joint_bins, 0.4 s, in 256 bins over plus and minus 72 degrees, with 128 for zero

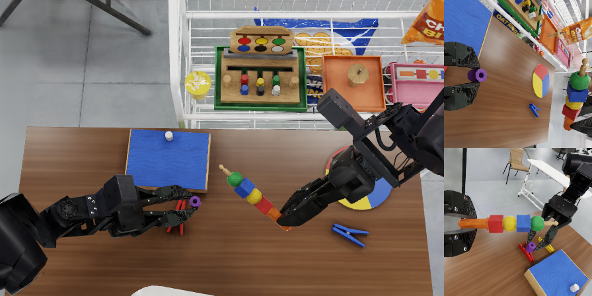R joints -65 -61 70 -109 -73 67 51, 303 -119 201, -36 70 -61, 67 -26 -69, 16. L joints -16 60 -48 -119 33 21 -27, 351 44 98, 20 -81 -56, -97 -24 0, 20. Camera 148 -12 1070, 31 0 -95, -2 -100 0

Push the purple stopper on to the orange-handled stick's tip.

129 142 124 140 112 136 108 0 126 133 137 129 132 131 120 0
